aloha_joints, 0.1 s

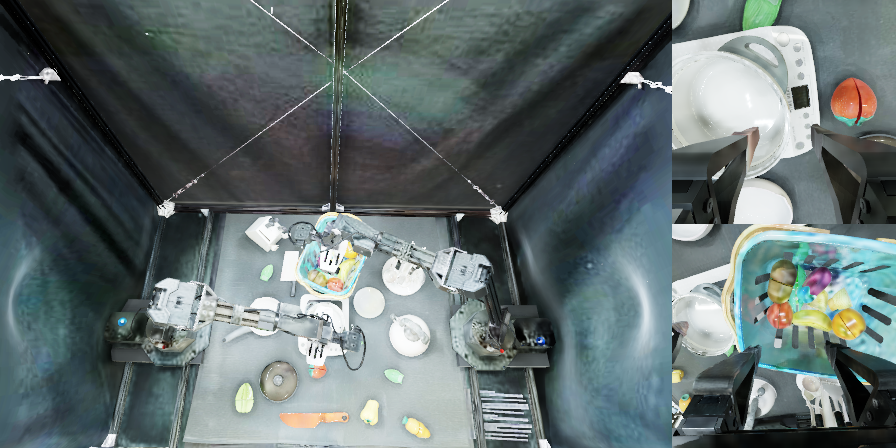R joints -24 28 -27 5 86 -9, 179 -5 177, -6 8 -99, 97 -25 -8, 65. L joints -5 18 2 4 65 1, -28 34 96, 5 -6 -100, -99 16 -6, 42. Camera -211 11 1255, 43 -2 -90, 1 -100 2
[-0.090, 0.316, 0.033, 0.064, 1.136, 0.026, 0.64, -0.419, 0.482, -0.480, 0.095, 1.499, -0.154, 1.00]

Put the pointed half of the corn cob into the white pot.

[-0.090, 0.316, 0.033, 0.064, 1.136, 0.026, 0.71, -0.419, 0.482, -0.480, 0.095, 1.499, -0.154, 1.00]
